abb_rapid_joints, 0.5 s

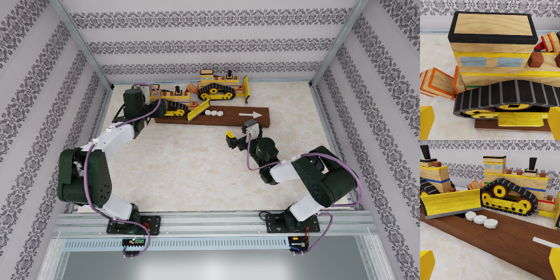R joints 28 94 21 68 3 0, 358 -117 131, 89 44 -10, 44 -90 1, 93. L joints -3 92 59 1 -2 -4, 470 262 166, 84 -5 -54, -4 -100 3, 92. Camera -102 2 848, 49 1 -87, -1 -100 -1
T_ROB_R: MoveAbsJ [28.1,94.4,20.8,68.1,2.6,0.1], vmax, fine, tool0;
T_ROB_R: g_MoveTo 93.0;
T_ROB_L: MoveAbsJ [-3.1,92.1,59.5,0.9,-1.7,-4.2], vmax, fine, tool0;
T_ROB_L: g_MoveTo 91.8;

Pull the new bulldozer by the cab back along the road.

T_ROB_R: g_MoveTo 92.7;
T_ROB_L: MoveAbsJ [-3.1,92.7,61.7,5.4,-2.8,-3.1], vmax, fine, tool0;
T_ROB_L: g_MoveTo 92.3;
